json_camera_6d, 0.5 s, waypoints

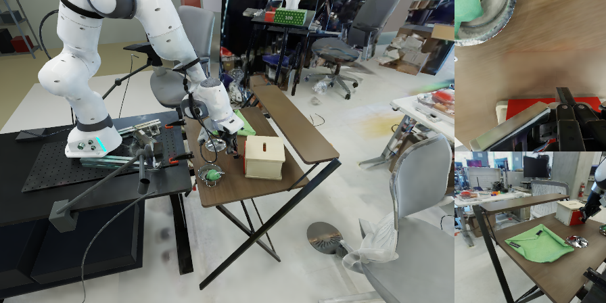R 37 19 1018, 27 74 62, 11 -66 74, 0. Camera 733, 0 -75 -66
{"arm": {"position": [0.037, 0.019, 1.018], "rotation": [-0.956, 0.132, 0.263, 0.112, -0.665, 0.739], "gripper": 0.000}}

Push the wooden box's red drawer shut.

{"arm": {"position": [0.050, 0.019, 1.017], "rotation": [-0.962, 0.123, 0.244, 0.106, -0.657, 0.747], "gripper": 0.000}}
